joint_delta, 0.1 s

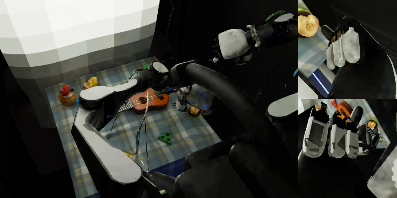R joints -27 -27 75 -90 62 -16, 414 -367 153, 1 0 -100, -45 -89 -1, 56, tips 40 115 72, 44 38 85, 26 79 3, 39 82 -12, 57 74 -22. L joints 16 -116 103 114 -59 4, 347 -209 27, 1 0 -100, -57 -82 -1, 46, tips 22 -108 82, 23 -41 88, 19 -76 14, 35 -75 4, 52 -75 -7. Camera -245 248 857, 62 -29 -73, -42 -91 0

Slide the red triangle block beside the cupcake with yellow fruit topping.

R500500500500500500504t500499500i500501500 L469533456522520445499t500499500
